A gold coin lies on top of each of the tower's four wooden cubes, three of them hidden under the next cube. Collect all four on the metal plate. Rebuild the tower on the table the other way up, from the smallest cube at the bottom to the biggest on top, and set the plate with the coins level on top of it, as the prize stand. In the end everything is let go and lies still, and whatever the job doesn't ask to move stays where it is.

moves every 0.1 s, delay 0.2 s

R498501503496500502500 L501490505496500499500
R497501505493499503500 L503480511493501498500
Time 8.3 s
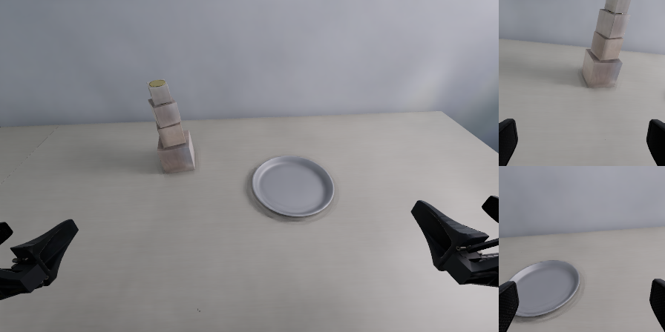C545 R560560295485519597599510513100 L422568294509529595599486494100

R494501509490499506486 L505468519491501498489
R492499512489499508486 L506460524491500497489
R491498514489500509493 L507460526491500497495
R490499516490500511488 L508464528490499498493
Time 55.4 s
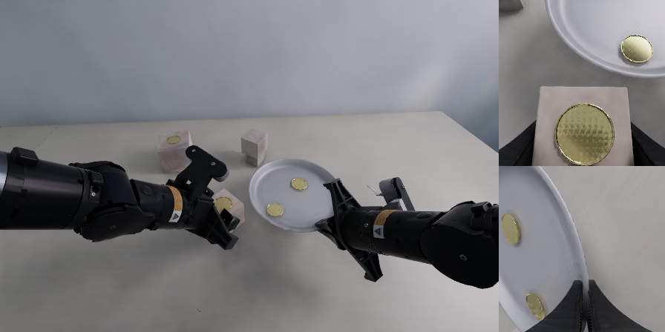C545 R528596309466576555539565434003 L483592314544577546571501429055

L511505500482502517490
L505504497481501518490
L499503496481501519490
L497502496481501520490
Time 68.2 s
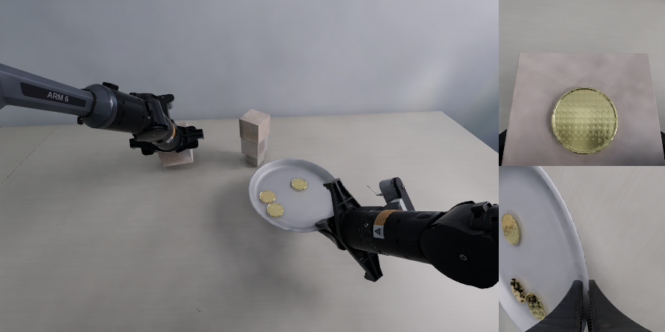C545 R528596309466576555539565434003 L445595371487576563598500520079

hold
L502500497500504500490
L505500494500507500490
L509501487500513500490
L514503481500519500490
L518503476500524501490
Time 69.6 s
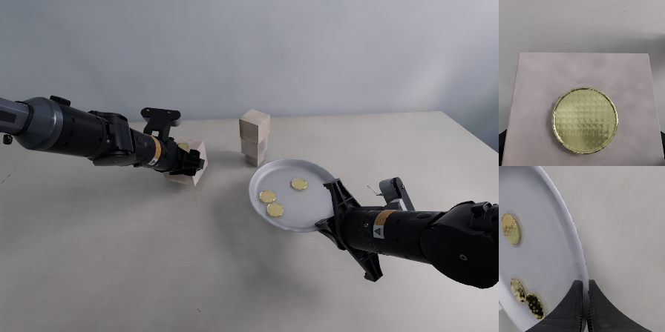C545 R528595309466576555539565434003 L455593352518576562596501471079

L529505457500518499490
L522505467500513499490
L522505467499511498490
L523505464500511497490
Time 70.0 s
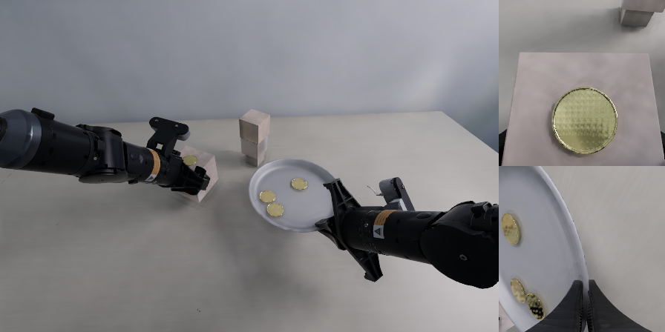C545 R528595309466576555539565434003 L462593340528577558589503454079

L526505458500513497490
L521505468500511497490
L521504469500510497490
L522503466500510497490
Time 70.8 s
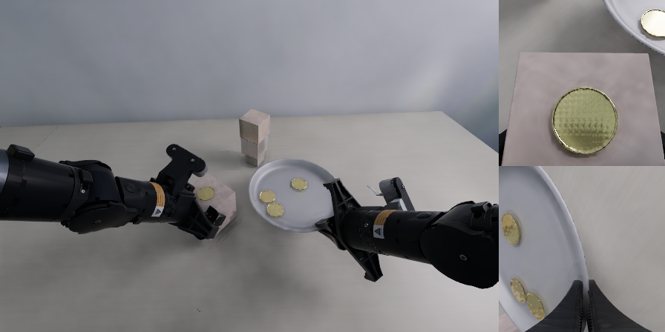C545 R528595309466576555539565434003 L475595317541578548574503433079

L528503463501512497490
L522502471501509497490
L522502473500509498490
L525501471499509498490
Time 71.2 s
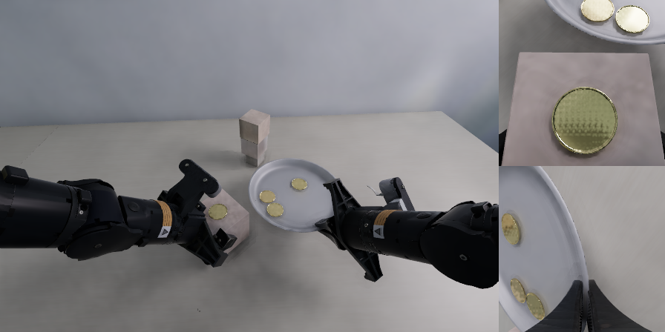C545 R528595309466576555539565434003 L480595309545578543567502426079

L530501466499511499490
L521501476499508499490
L516500491495504506490
L515498502491501511490
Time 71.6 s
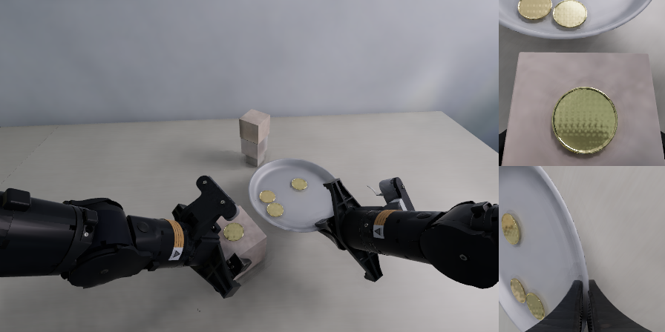C545 R528595309466576555539565434003 L489596298550579536557501418079

L512497505488500516490
L509498501486501519490
L502499498484500520490
L498499496485500521490
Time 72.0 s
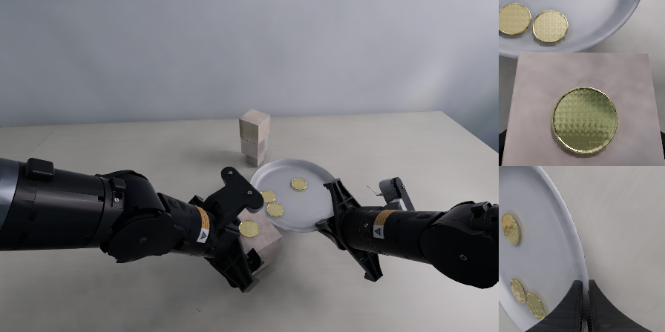C545 R528595309466576555539565434003 L493593300541587529556501417079

L497498496485500521490
L497497497485499522490
L496485497488499517490
L495473496490498512490
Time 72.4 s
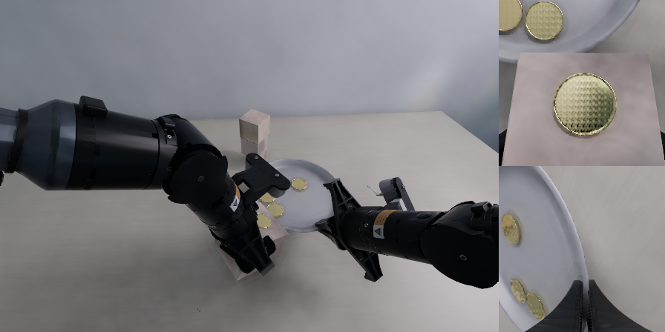C545 R528595309466576555539565434003 L494589300518598512556500417079

L493458499496497503490
L493447503500495496490
L491456516503493494490
L491466528505490493490
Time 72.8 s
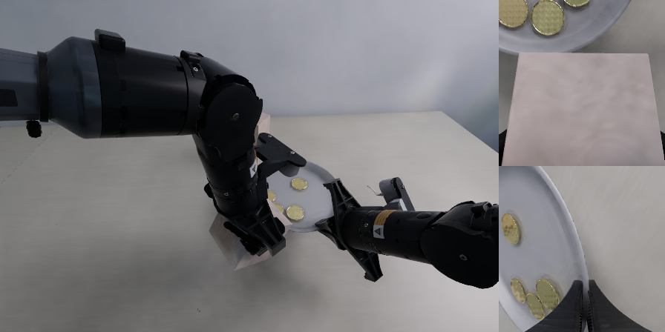C545 R528595309466576555539565434003 L493578299510599507556500417079

L491478536505489494490
L493490526503492496490
L493493529504492497490
L493494535505492497490
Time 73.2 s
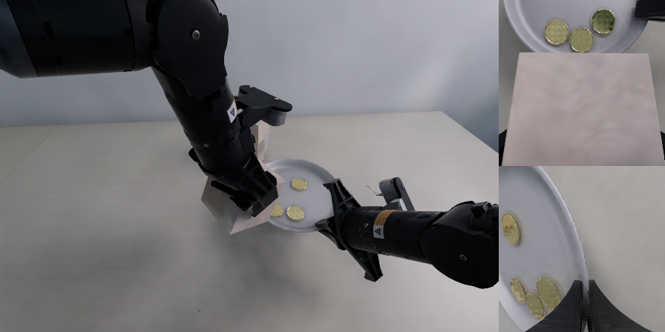C545 R528595309466576555539565434003 L490565309518597514564500423079

L493493543506490496490
L495497535505492497490
L495499537506493497490
L495498541507492496490
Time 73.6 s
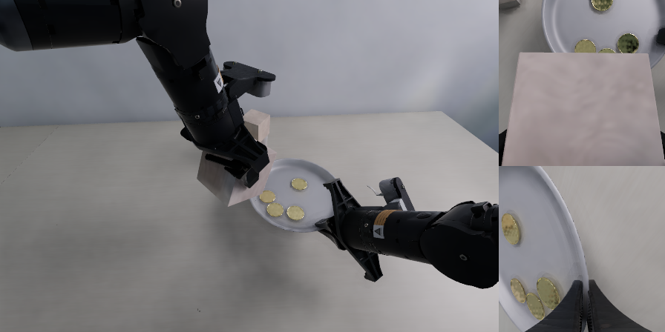C545 R528595309466576555539565434003 L488562317520596519570500428079

L495496548508491495490
L496497539507493496490
L497497539507494496490
L497496542508493496490
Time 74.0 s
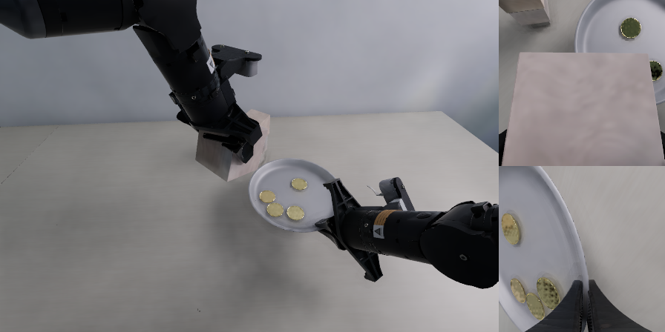C545 R528595309466576555539565434003 L486560328521594526575501434079

L496494548509492495490
L497496539508494496490
L503498540508495495490
L509500543509496494490
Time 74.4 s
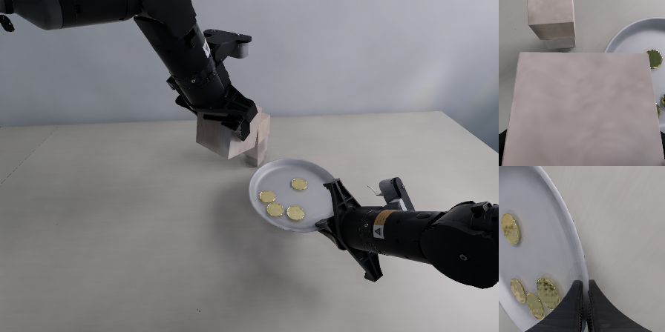C545 R528595309466576555539565434003 L484557341523591535580502440079

L513500549510496493490
L510500538508497494490
L514501537509498493490
L518502536509498493490
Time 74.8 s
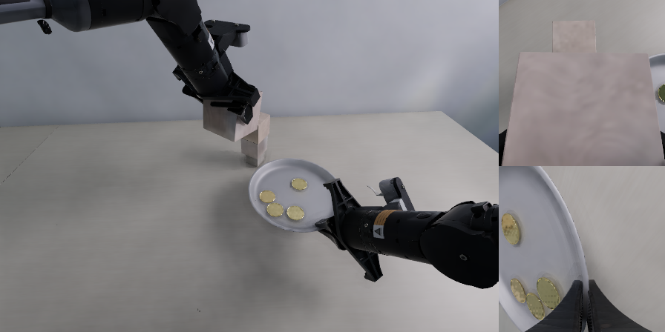C545 R528595309466576555539565434003 L486557351526588541582503443079

L521501537510499492490
L519501533509499492490
L514500525507499494490
L512503521506499495490
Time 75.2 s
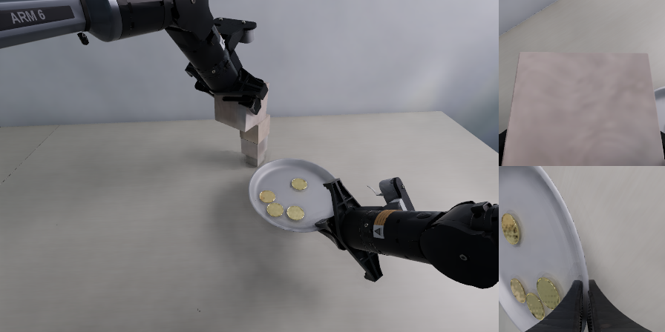C545 R528595309466576555539565434003 L491558360529583547583503444079

L510504518505499495490
L510505517505499495490
L509505516504499495490
L508504516504499495490
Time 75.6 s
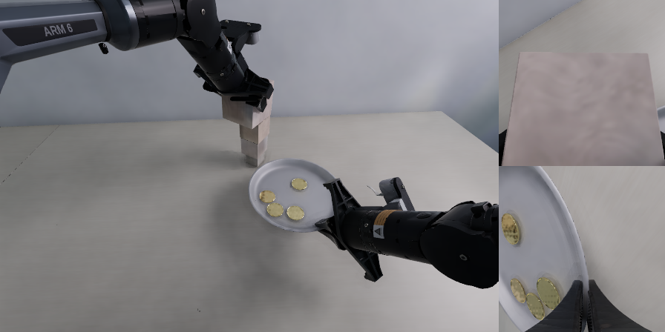C545 R528595309466576555539565434003 L494561365532580550583502444079

L508503515505499495490
L507502515505499495490
L507502514505499496490
L506502511503499497490
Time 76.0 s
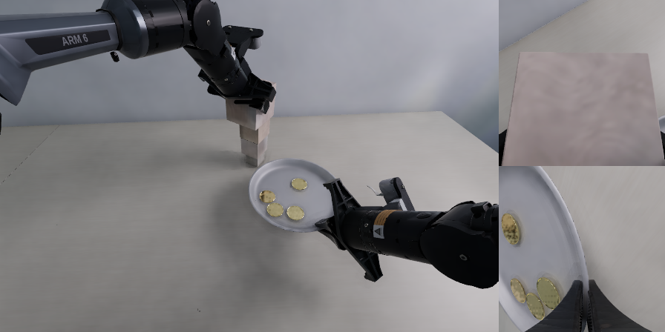C545 R528595309466576555539565434003 L495562367533579552583502444079

L504501510503499497490
L504499509503499497490
L503498508503499497490
L503498508503499497490
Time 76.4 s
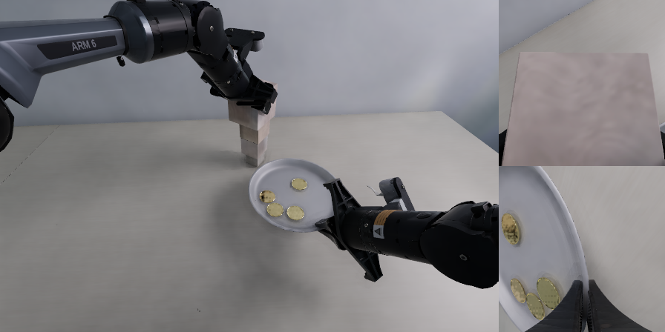C545 R528595309466576555539565434003 L496564368533578552583502444079

L503498508503499497490
L502498507503499497490
L502498504
L501499502
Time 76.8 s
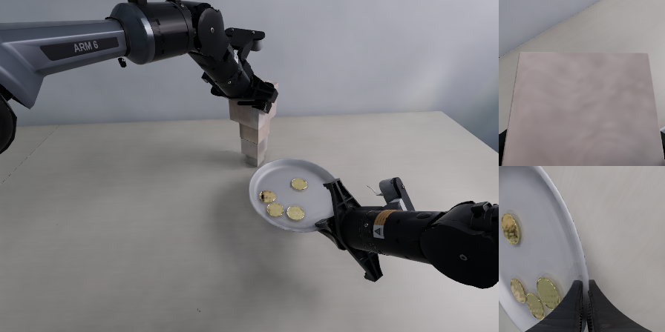C545 R528595309466576555539565434003 L497563369534577554583502445079

hold
L500502499
L499502499
L499502499
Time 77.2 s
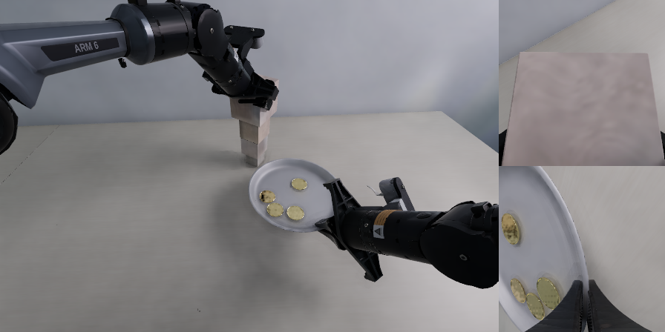C545 R528595309466576555539565434003 L497563370535575555584501445079

L499502499
hold
hold
hold
hold
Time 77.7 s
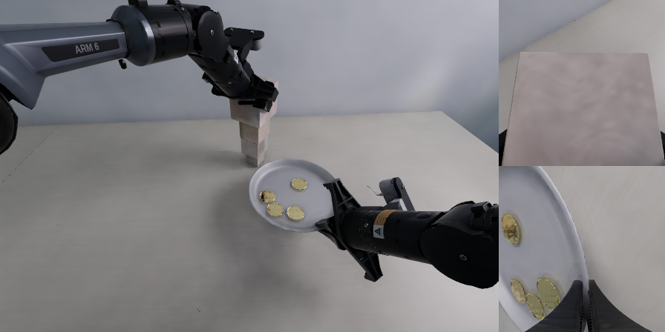C545 R528595309466576555539565434003 L497563370535576555584501445079

L500502500
L500505500
L500504500
L500503500
L500502500500500501522
L500501499499500501522
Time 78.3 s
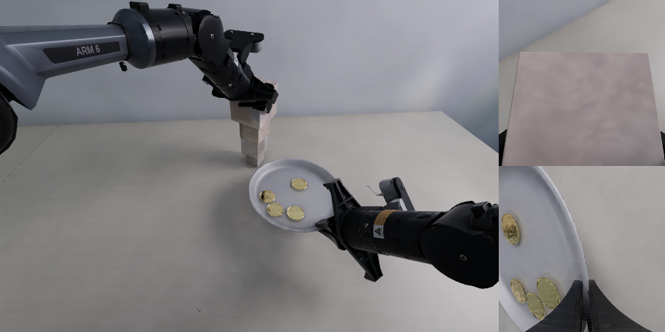C545 R528595309466576555539565434003 L497564370535576555584501445079

L500502499499500501518
L499505498
L499507497
L499507497
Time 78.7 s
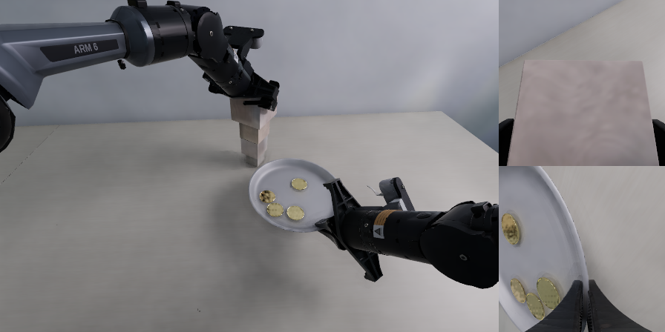C545 R528595309466576555539565434003 L497563371536574557584501445099

L499507498
L499506498
L499505498
L500504499
L500503500
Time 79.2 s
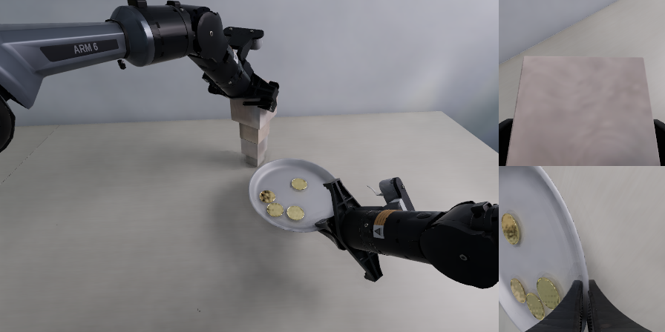C545 R528595309466576555539565434003 L497563370536575556584501446099

L500503500
L500502500
hold
hold
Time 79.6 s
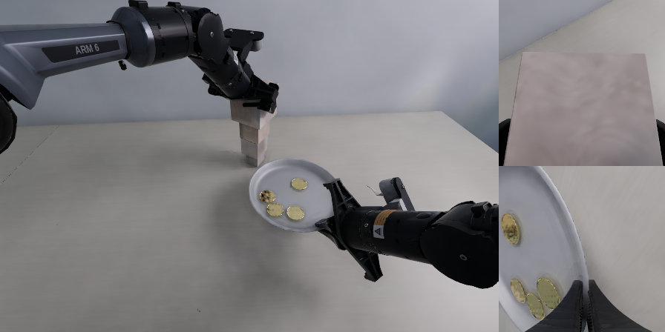C545 R528595309466576555539565434003 L497564370535576555584501446099

hold
R500487500 L496492494
R500474500500499500499 L492484488
R500455500 L483471477
R501443499499498499499 L477460469
R503444498 L470467472500498500500
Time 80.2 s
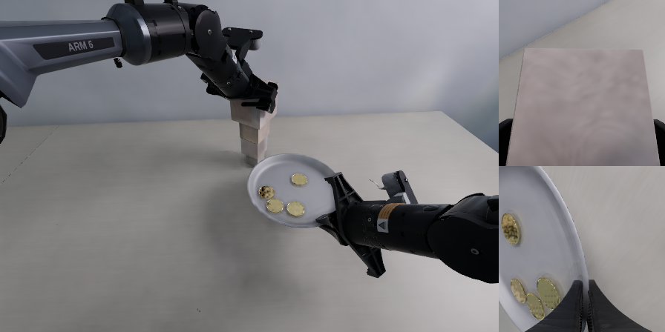C545 R527588310464575555539566435003 L495561367535576555584501446099

R504450497 L465479478499496500500
R504457497 L461491484497494501500
R504472497 L471497489497495501500
R503471498 L470499490498495501500
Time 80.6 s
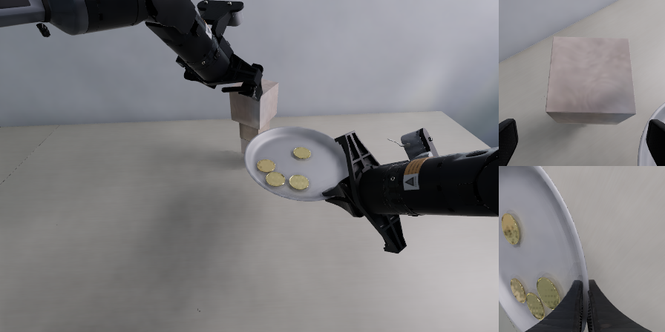C545 R527571310464575555539566436003 L487551360534576556585500447099

R503466499 L466500490498494501500
R502458500 L459500490498493501500
R502469500 L470498494499495500500
R499472506 L469498493500494500500
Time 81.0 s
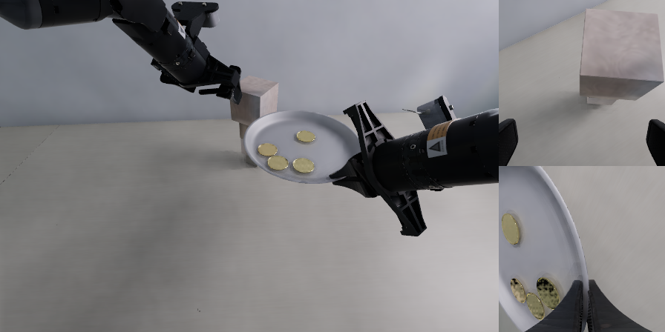C545 R527560310464576554540565435003 L477551357530578555588500453099

R496471513500502500499 L465499491500494500500
R493467519 L460500490500492500500
R489478528499503499499 L458498491501492499500
R486491534498503498499 L459497492502491499500
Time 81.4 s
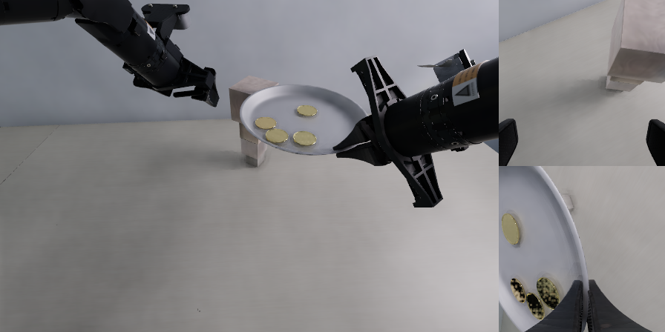C545 R526549312463575555540566436003 L466552354525580555591500459099

R484499539498503498499 L459497492502491499500
R489503528498502499499 L473497495502494499500
R489503529 L472498494503494499500
R486503534500502500499 L468498493504493499500
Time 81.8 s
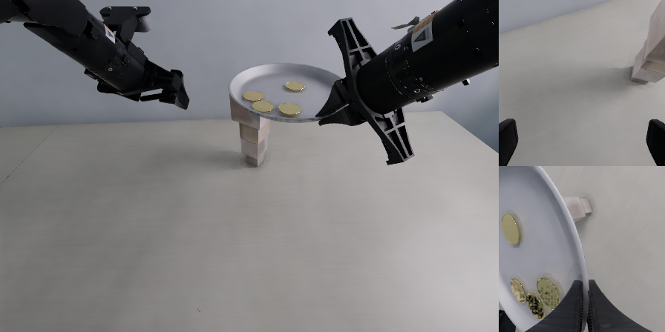C545 R521544322465576555539565435003 L452552351519580557595500469099

R481502541 L461498492504491500500
R485502530 L473497495503494500500
R486502530501502501499 L477497496503495500500
R486502531 L479497496503495500500
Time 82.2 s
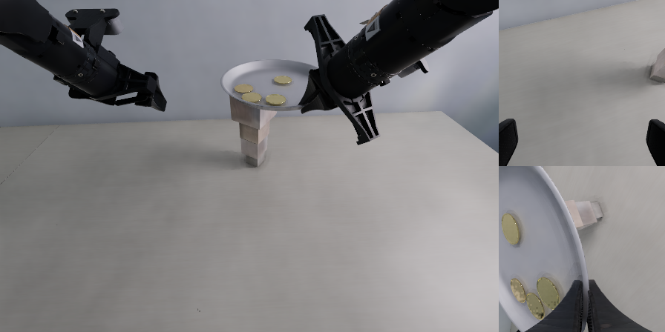C545 R516545332466576555539564434003 L442552349514579560597500477099

R485501533 L478498495503495500500
R488501530500502500499 L481498496503496500500
R493501521 L487498498503497500500
R495505517 L493498499503499500500
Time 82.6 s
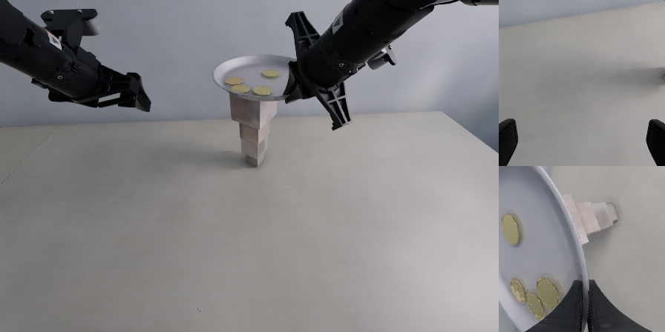C545 R511546342466576556538565434003 L435551347511578562599500483099

R497508514 L497498500
R497509513 L498498500
R498508512 L498498500
R498506511501502500499 L498498500
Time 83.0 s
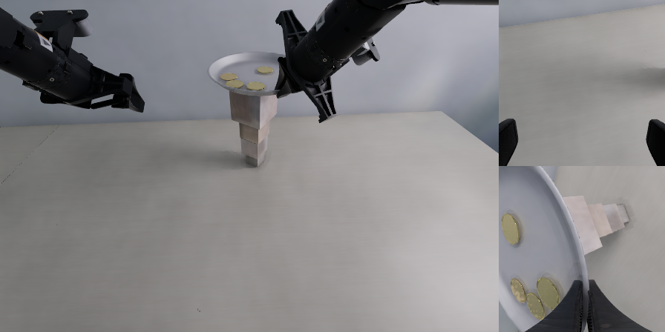C545 R509547347466576555538565434003 L433551347510577563599500484099

R498505512 L499498500
R497505512
R496505512
R498503509
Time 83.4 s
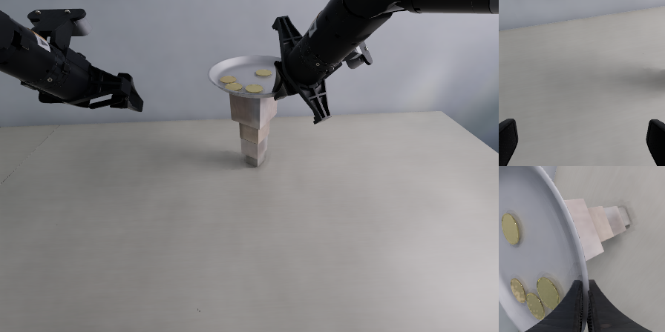C545 R508549349467576556537565433003 L433551347510576564599501484099

R499502507
R500501505
R500500505
R500500505
